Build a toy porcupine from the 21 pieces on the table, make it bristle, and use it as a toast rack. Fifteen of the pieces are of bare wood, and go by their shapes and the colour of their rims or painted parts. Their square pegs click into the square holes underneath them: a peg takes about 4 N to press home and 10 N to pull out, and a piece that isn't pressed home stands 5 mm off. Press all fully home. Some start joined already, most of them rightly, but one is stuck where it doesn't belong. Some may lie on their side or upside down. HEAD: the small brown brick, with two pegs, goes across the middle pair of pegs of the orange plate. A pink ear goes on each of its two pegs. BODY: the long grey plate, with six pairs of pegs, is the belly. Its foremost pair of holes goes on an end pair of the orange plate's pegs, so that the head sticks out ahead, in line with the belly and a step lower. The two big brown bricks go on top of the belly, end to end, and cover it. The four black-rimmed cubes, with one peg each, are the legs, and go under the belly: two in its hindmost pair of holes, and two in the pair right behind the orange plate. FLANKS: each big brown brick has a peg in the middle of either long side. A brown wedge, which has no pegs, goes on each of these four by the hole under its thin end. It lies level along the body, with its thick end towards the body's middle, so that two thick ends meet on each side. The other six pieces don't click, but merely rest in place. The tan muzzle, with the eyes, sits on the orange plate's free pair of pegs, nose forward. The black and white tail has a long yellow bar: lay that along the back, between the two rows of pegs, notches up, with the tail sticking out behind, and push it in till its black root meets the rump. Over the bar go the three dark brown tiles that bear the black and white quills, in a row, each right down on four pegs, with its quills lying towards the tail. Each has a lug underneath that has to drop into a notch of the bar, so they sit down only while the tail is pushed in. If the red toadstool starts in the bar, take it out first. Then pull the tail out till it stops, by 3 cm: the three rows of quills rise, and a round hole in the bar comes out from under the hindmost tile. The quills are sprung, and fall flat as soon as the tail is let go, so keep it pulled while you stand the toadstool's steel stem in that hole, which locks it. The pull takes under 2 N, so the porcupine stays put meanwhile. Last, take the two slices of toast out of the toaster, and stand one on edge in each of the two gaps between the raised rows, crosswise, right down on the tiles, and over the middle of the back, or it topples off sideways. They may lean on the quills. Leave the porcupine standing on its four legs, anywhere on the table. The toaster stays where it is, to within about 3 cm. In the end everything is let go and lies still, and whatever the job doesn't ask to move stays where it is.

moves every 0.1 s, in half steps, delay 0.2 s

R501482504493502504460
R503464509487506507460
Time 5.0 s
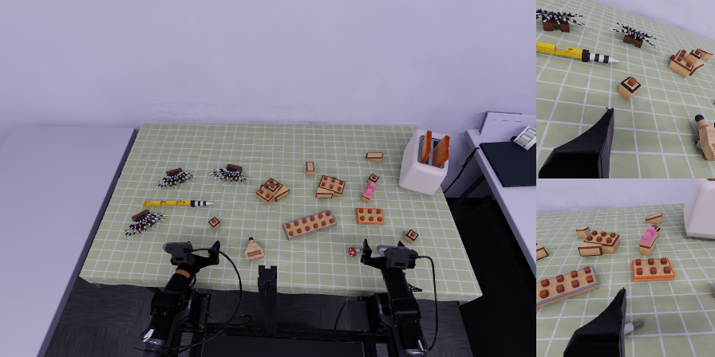C555 R586718343502537593600505496100 L448725347522541588595470491100

R507442521476510510469
R509434530469514511488
R508438545463516514500
R508448554462516515500
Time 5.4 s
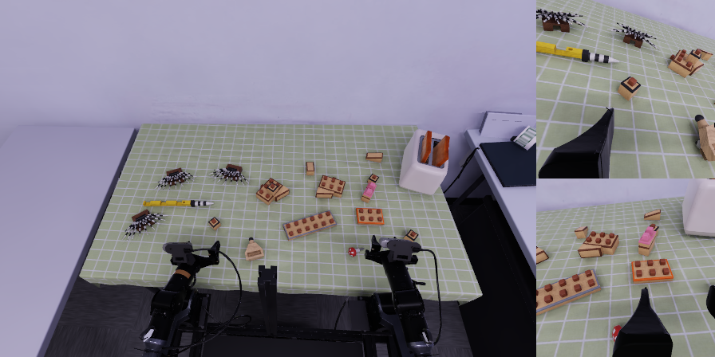C555 R587712345504545589599508492056 L448725347522541588595470491100

R506462564463516514500
R506470569463514514500
R507482574466514511500
R507492576466514511500
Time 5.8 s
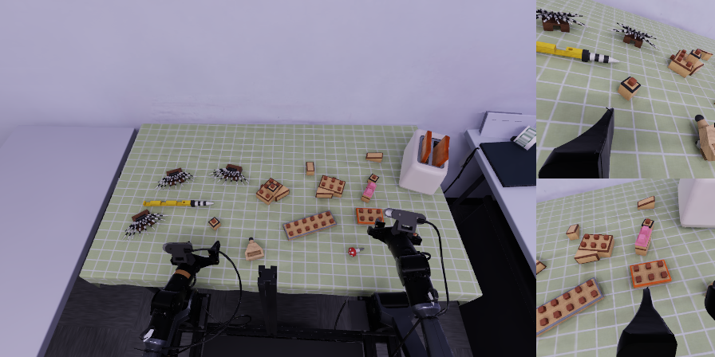C555 R588703354506563578598513482054 L448725347522541588595470491100

R507504576467512509500
R509510578469514508500
R507518576470514509500
R509526575473514510500
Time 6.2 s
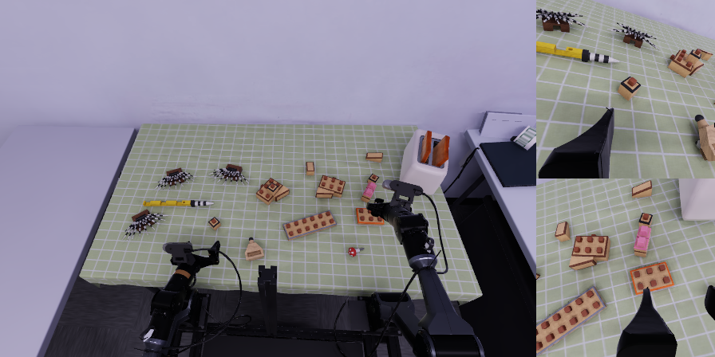C555 R589701368508576564595513473054 L448725347522541588595470491100

R510534571473512510500
R509538569474512508500
R508544565474512508500
R509548564476512507500
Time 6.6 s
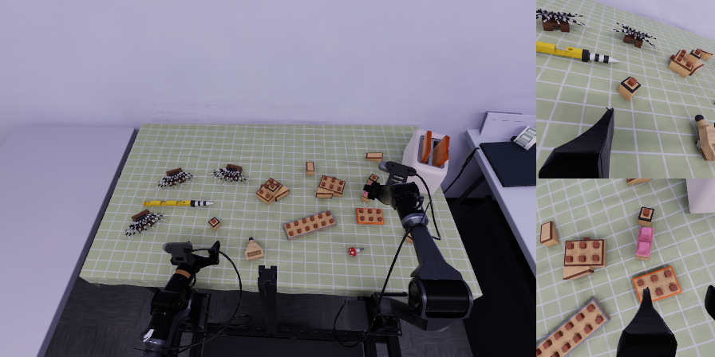C555 R591706382508586550593512465054 L448725347522541588595470491100

R509554558476512507500
R511558554477512508500
R509562550479512507500
R511564548479512507500
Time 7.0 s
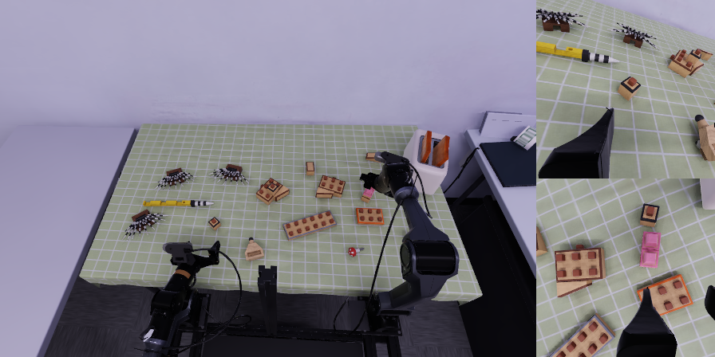C555 R592715393507592538590510459054 L448725347522541588595470491100

R508544531486508505500
R508542523487508504500
R507540521487508504500
R507542521487508504500
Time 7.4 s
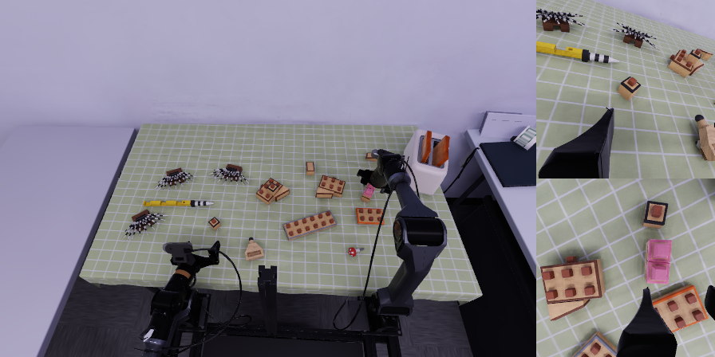C555 R593724400506596528588508454054 L448725347522541588595470491100

R505530514491506503500
R506526509493506501500
R506524509494506503500
R506524509494506503500
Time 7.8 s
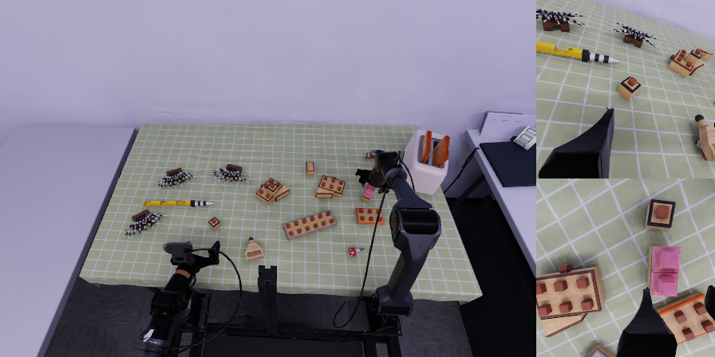C555 R594730404506597523587507451054 L448725347522541588595470491100

R504522507494506503500
R504520507494504503500
R504518507494504503500
R504518504494504503500
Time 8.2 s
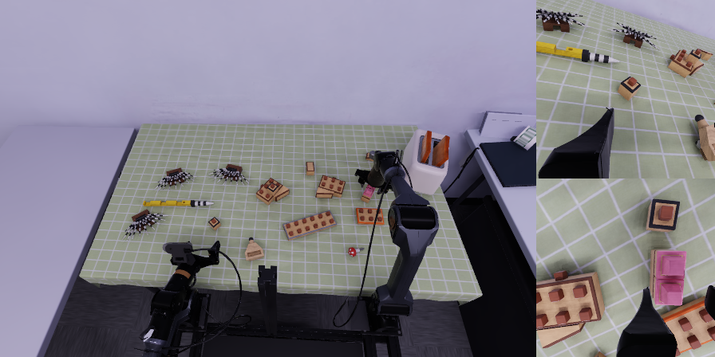C555 R594734405505598521586506449054 L448725347522541588595470491100

R506518503496504501500
R504512501
R503506500
R503502500
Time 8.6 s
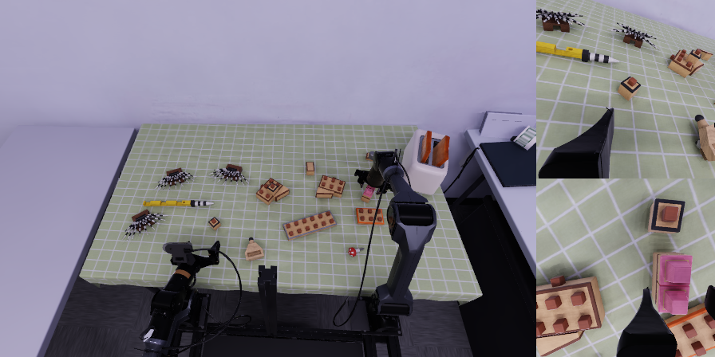C555 R594736406505598519585506448054 L448725347522541588595470491100

hold
hold
hold
hold
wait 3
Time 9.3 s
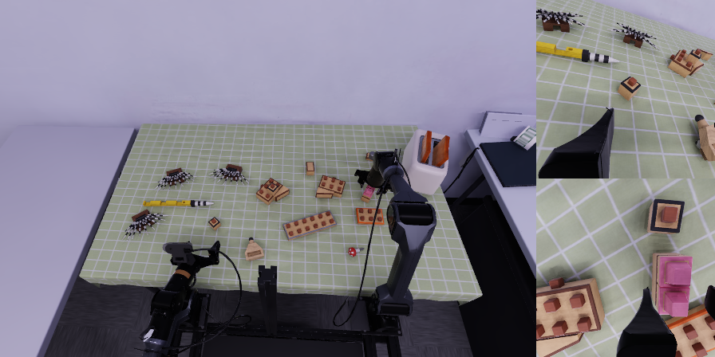C555 R595737406505598518585506447054 L448725347522541588595470491100

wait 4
R499508499497500500500
R500516497
R501528499
R503534500
R503536503
R503532503
R503524503
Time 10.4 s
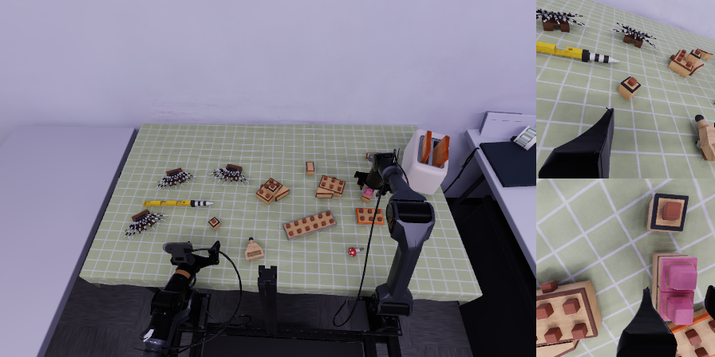C555 R595740406505599516585505447054 L448725347522541588595470491100

R503522503
R503522503
R503522503
R501520501
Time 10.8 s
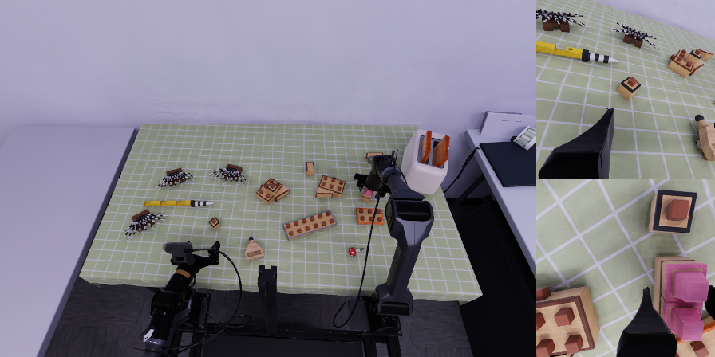C555 R595744407504599516585505447054 L448725347522541588595470491100

R501518501
R501514501
R500510500
R501508499
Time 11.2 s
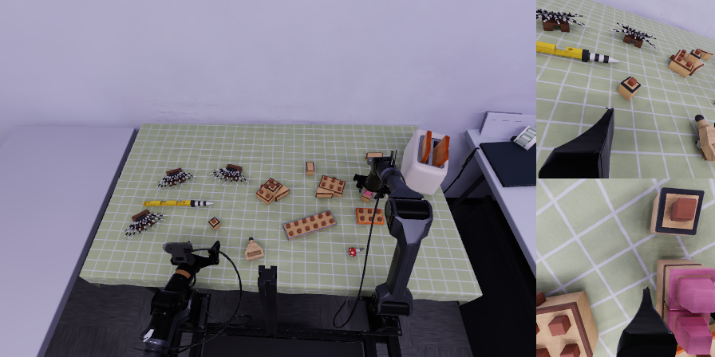C555 R595746407504599516585505447054 L448725347522541588595470491100

R501506499
R501506499
R501506499
R501504499500500497460
R500502500500500497460
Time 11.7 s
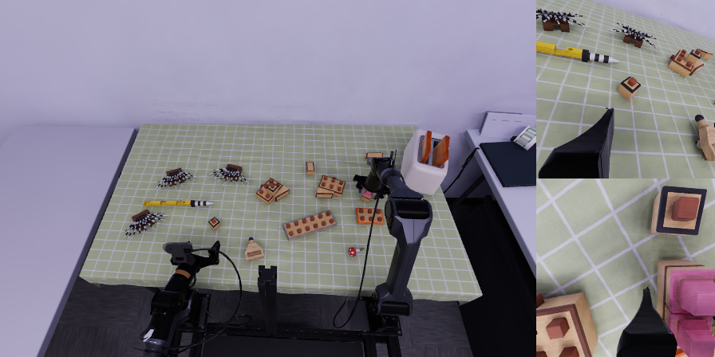C555 R596747407504599517584505447054 L448725347522541588595470491100

R500500500500500497461
R500500500499498499470
R500500500499498499470
R500500500500498500470
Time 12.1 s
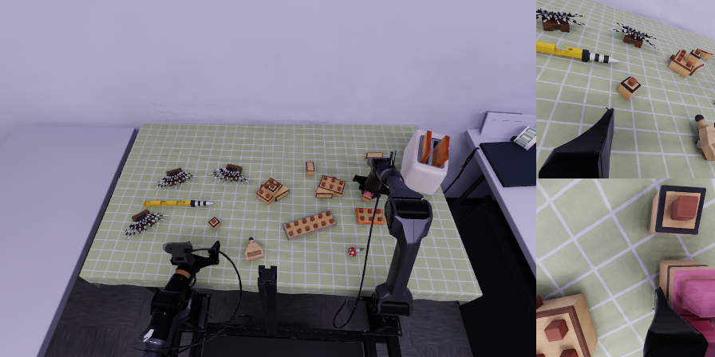C555 R596747407505598517584505446031 L448725347522541588595470491100

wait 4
R501488501 L500480506504500501486
R501476501 L500462511507500502486
R499460487500494500490 L501446533508502509492
R496442476500488500490 L501438552507504516500
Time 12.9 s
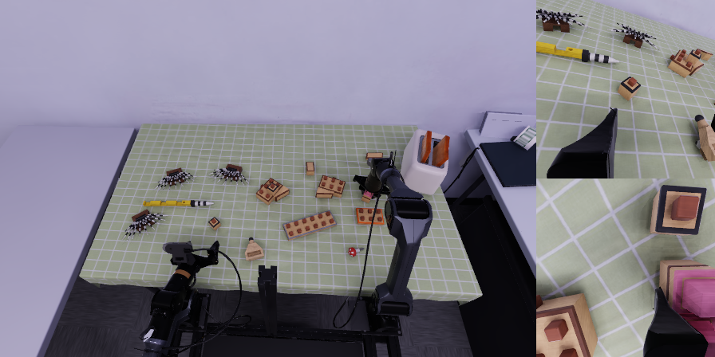C555 R596747407505598517584505446031 L448725347522541588595470491090

R495438457501478501490 L506440569507506521500
R492446443501472501490 L512444575508510523500
R492462432499468501490 L522456580507514521500
R490470429499466501490 L529464581507516521500
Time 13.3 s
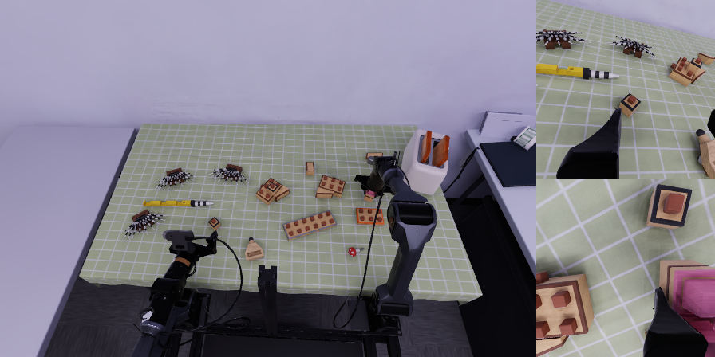C555 R595740403504598517589504455031 L448718354520543588597477489085

R488478431500464503490 L537474581507518518500
R487484432503462503490 L543482581508518517500
R488502439504464504490 L548490578508520514500
R489518446504464504490 L551496576507522513500
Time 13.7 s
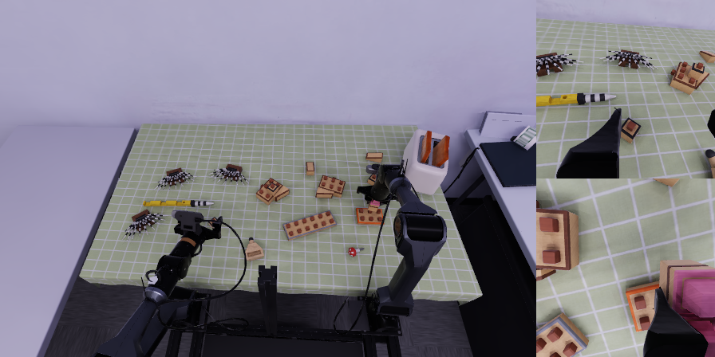C555 R594737390501599515597503474031 L452715366522545587598488482085

R492514469506478503490 L556502571507522510500
R495502489506490503490 L561508569507522507500
R496492504506500503490 L563516565504522504500
R497488508506502503490 L564520560504522504500
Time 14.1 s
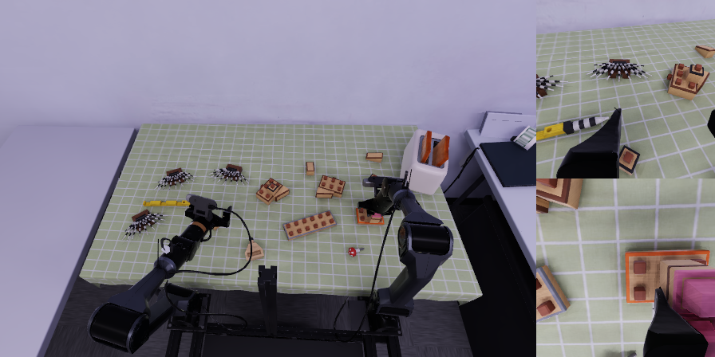C555 R592740381498599514600503493031 L459717377528546585596496471085

R498490507506502503490 L564526555506524503500
R498490507506504503490 L566530550504524501500
R497490506506504503490 L566536545503522500500
R499494504 L566540542501522499500
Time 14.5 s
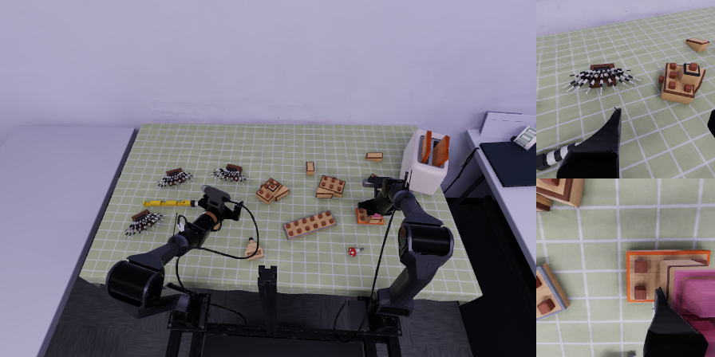C555 R592739381497599515600504494031 L468723385535548580592499460085

L565544538501520499500
L565544535501520496500
L562544526501520496500
L555538522501518496500
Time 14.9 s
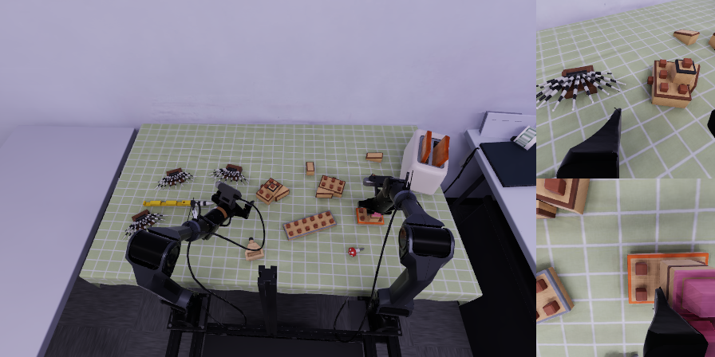C555 R592738382496599517600505492031 L478731391544549575587499450085

L546532516501514496500
L531516512503510497500
L527512510503508497500
L524512510503506497500
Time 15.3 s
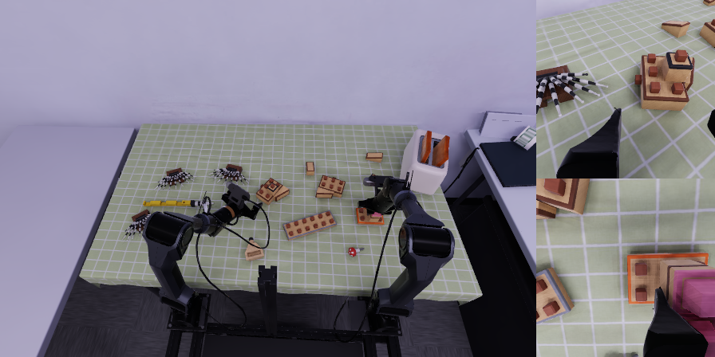C555 R592738382496598517600505492031 L485739393550550571582498443085

L525514509503506497500
L524512507503506497500
L521508510503506497500
L520506509503506497500
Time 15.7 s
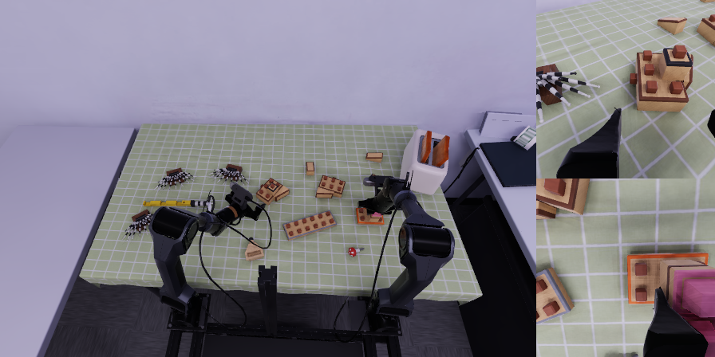C555 R592738382496598517600505492031 L487742394553550569580497441085

L520506509503506497500
L518506507
L517504506
L513498504
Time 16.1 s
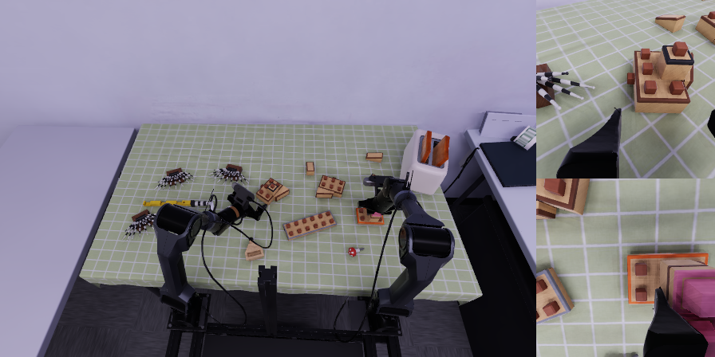C555 R592738382496598517600505492031 L489744395554550568579497439085

L510496504
L508494506
L510494504
L507496504
L506496503
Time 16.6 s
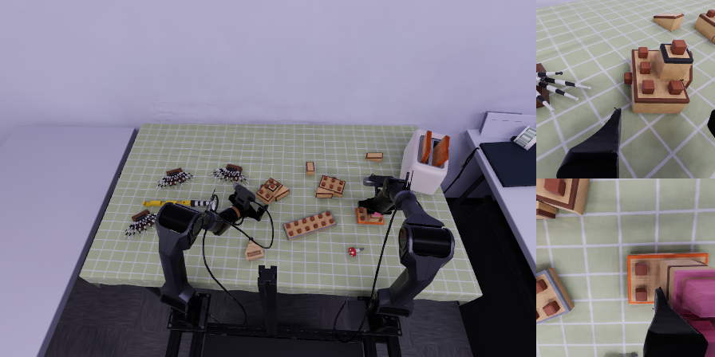C555 R592738382496598517600505492031 L490745395555550567579496438085

L503498503
hold
hold
hold
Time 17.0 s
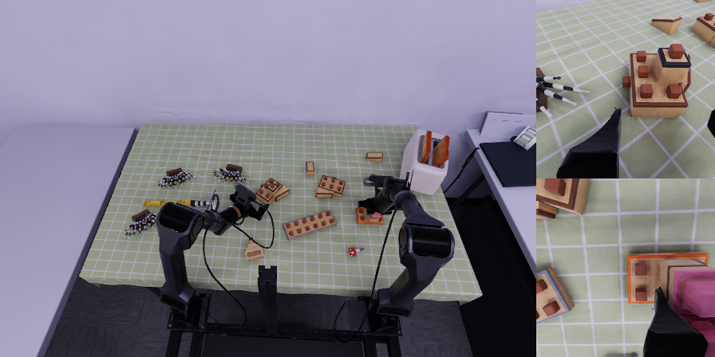C555 R592738382496598517600505492031 L491744395556548568578497438085

hold
R497506500497498500490 L507506507
R494510500 L517510514
R494512500 L522516523
R496512501 L522518526
R497514500 L518520524
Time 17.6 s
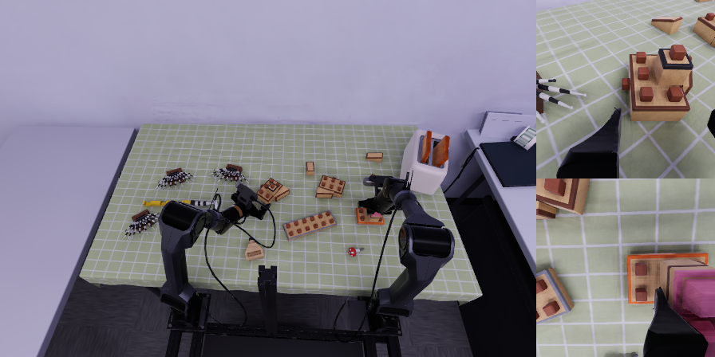C555 R592738382496598517600505492031 L493745397556548568578497438085

R496512499 L511516517
R496512499 L510512513
R496512499 L510510513
R496512499 L508508511
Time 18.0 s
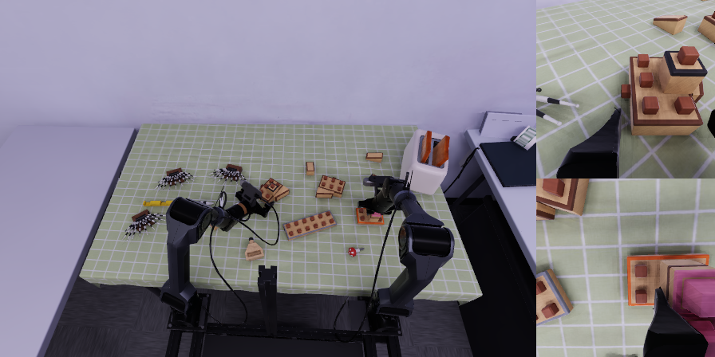C555 R592739382496598517600505492031 L496748401556548568578496438085

R496512499 L506510509
R496514499 L503510506
R496514499 L500508503
R496514499 L500506500
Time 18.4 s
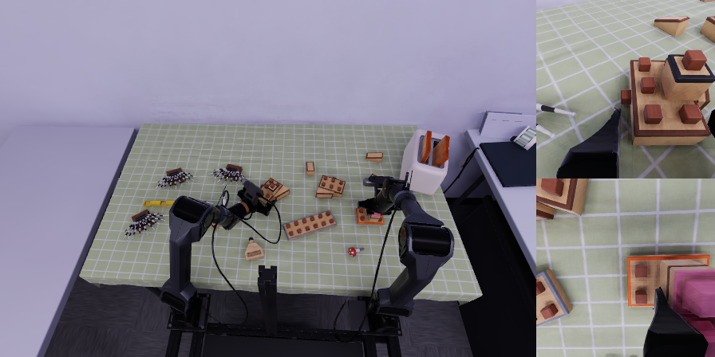C555 R592740382496598517600505492031 L497749403556547568578496438085

R496514499
R496514499
R496514499 L497504500
R494516497 L497504500
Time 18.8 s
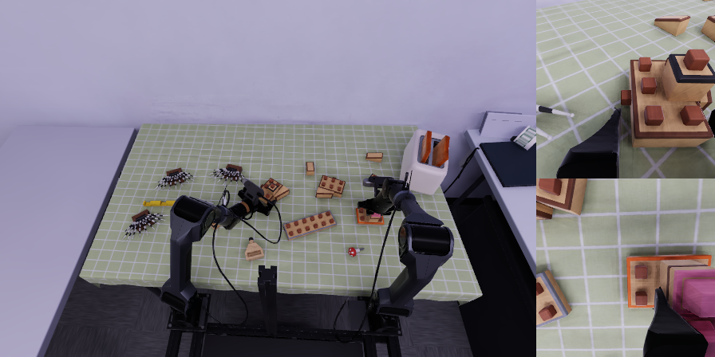C555 R592740382496598517600505492031 L498749403556547568578496438085

R496516499
R496518496
R496518496 L499500499500498500460
R496518496 L500500500500498500460
R494518494 L500500500500498500460
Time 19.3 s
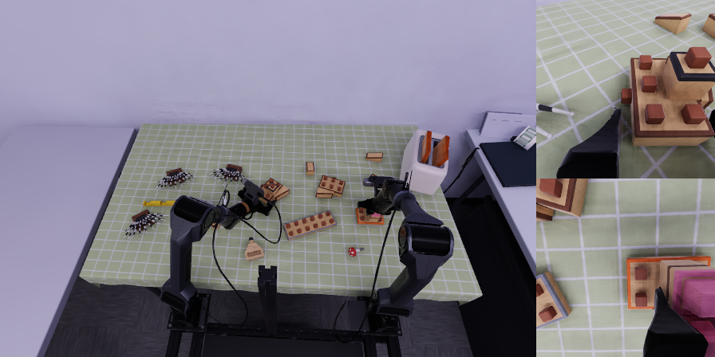C555 R592740383497598518600505492031 L498750403556548568578497438078

R494518494 L500500500500500500460
R497518494 L500500500500500500460
R497518494 L500500500500500500460
R497518494
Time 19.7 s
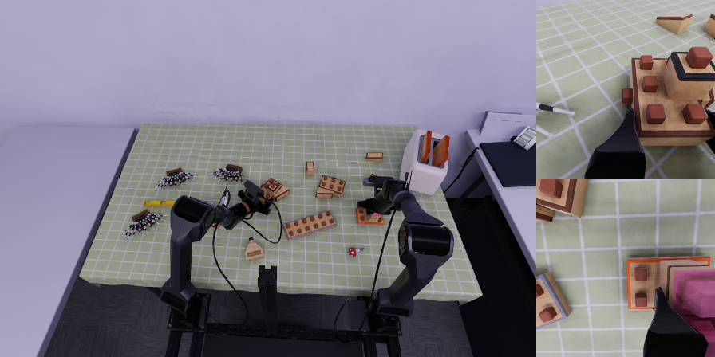C555 R592740383497598518600505492031 L497750403555548568579497439063

R497518494
R497518494
R496518493
R496516493
R497518494
R497518494
R497518494
R494516494
R493516493
R490516493
R490516493
R489516491494500500490
R489516491494498500490
R490516490494498500490
R493516490493498501490
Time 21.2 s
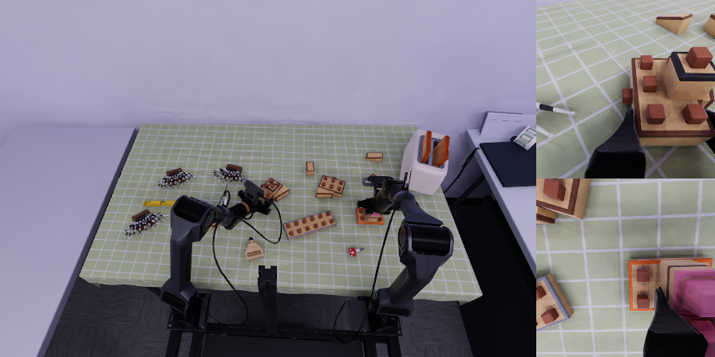C555 R591740383497598519600505492031 L497750403555548568579497439063

R493516490492498500490
R493516490493498498490
R495516489493498498490
R495516489493498501490
R496514490493498501490
R499512490493498501490
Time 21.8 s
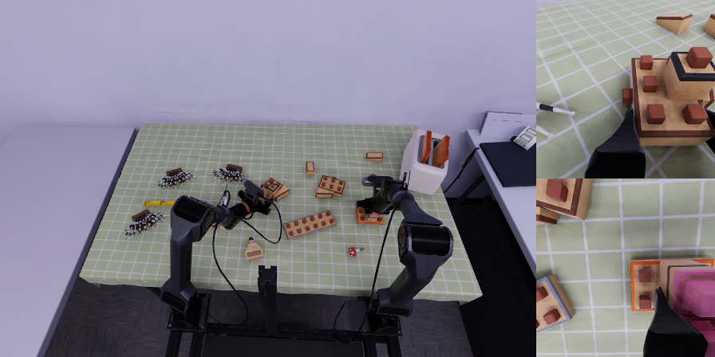C555 R591740384497598519600505492031 L497750403555548568579497439063

R503510492494498500490
R503510492494498500490
R502510493494498500490
R500510492494498500490
R500510492494498500490
R502510493494498500490
R500510492493498501490
R502510493494500500490
R502508493494500500490
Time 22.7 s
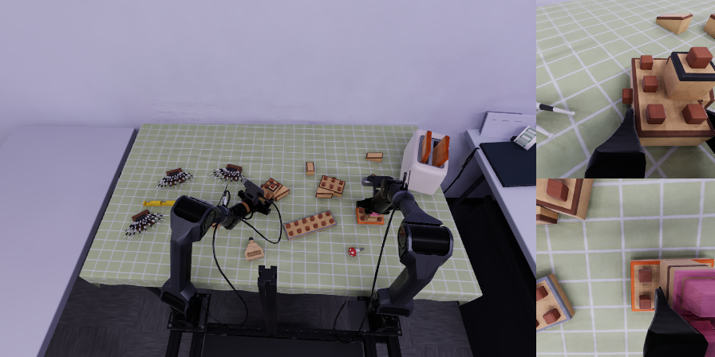C555 R591740384497598519600505493031 L497750403555548568579497439063

R502508493494500500490
R502510490494500500490
R503510489494500500490
R504510487494502500490
R504510487
R504508487
R506508486
R506508486
R506508486
R506510486
R506508486
R504508485
R504510485
R502510487
R500510492
R499510493
R497510494
R497510494
R499510493
R499510493
R499510493
R499510493
R499510493
R499510493
R499510493
R500498497499500499490
R500484500501500499490
R500486500
R500488500
R500488503
R500488503
R499488499499498499490
R499490496496498499490
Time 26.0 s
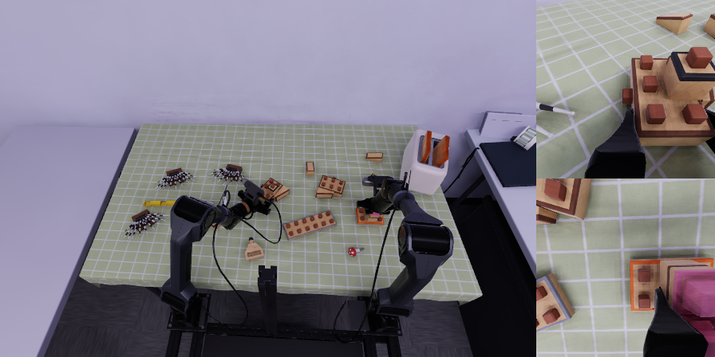C555 R591740383496598518600505492031 L497750403555548568579497439063

R500490500
R501492504
R501492504
R500494506
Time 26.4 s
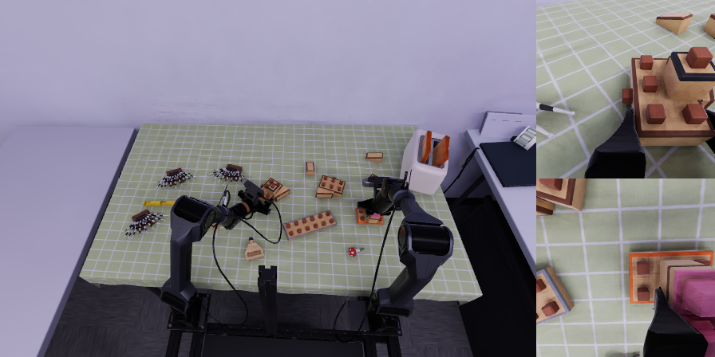C555 R591740382496599514600505492031 L497750403555548568579497439063

R500494506
R500494506
R500494506
R501496504
R500496503
hold
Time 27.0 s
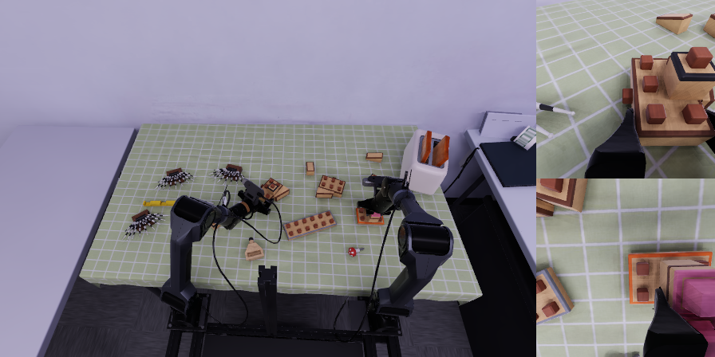C555 R591739382497599515600505492031 L497750403555548568579497439063

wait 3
R499504501
R497506503
R497506503
R500506503
R500506503
R501506501
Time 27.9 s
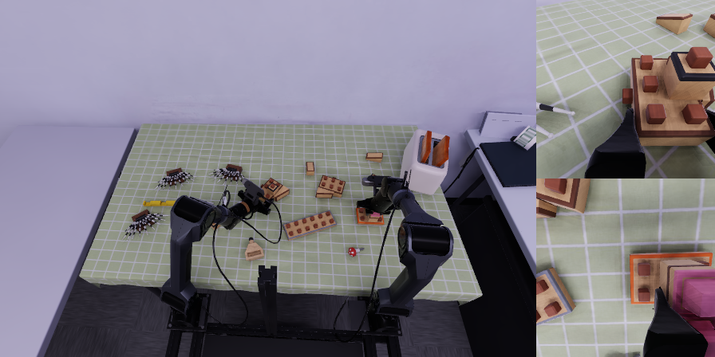C555 R591739382497599515600505492031 L497750403555548568579497439063

R501506501
R501508501
R501510501
R501510501
R500512497
R500512497
R499512496
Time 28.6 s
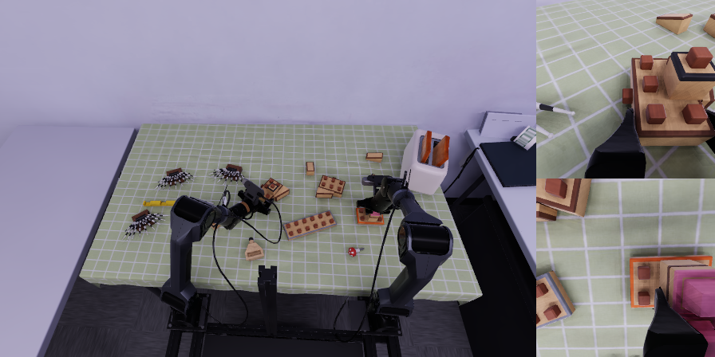C555 R591739383497599516600505492031 L497750403555548568579497439063

R500512494
R499512493
R499512493
R499512493
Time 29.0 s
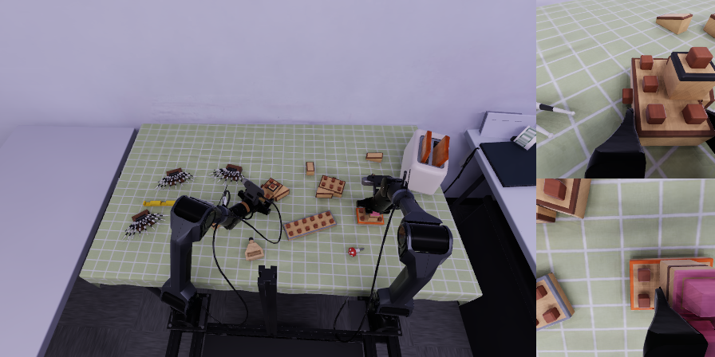C555 R591740383497599517600505492031 L497750403555548568579497439063

R499514493
R499512493
R499512493
R500512492
R500512492
R499512493
R499512493
R499512493
R500510492
R502510490
R502510487
R500510486499500501490
R499510484
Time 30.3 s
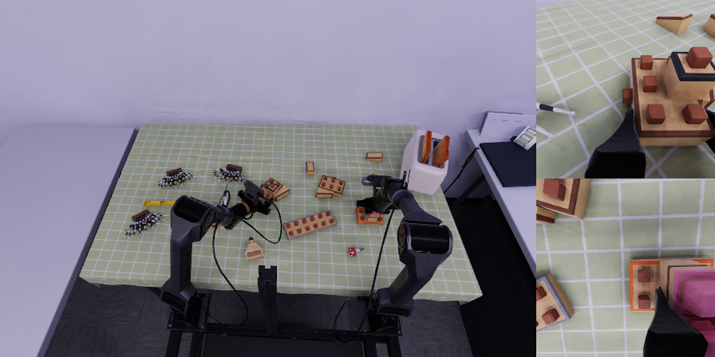C555 R591740384497598517600505492031 L497750403555548568579497439063

R499510484
R499512482
R499512482
R499512482493498501490
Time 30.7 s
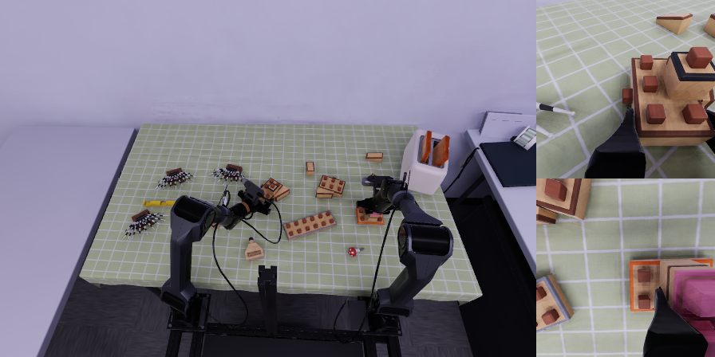C555 R591740384497598519600504492031 L497750403555548568579497439063

R497512480493498501490
R497512480493500501490
R497512480493500501490
R497512480493500501490
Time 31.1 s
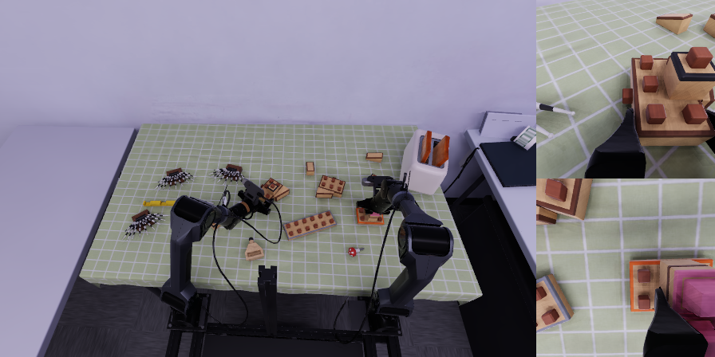C555 R591740383497598520600504492031 L497750403555548568579497439063

R499510484493500501490
R499512487493500501490
R497510491493500501490
R497510494493500501490
R497510494493500501490
R499510493493500501490
R499510493493500501490
R499510493493500501490
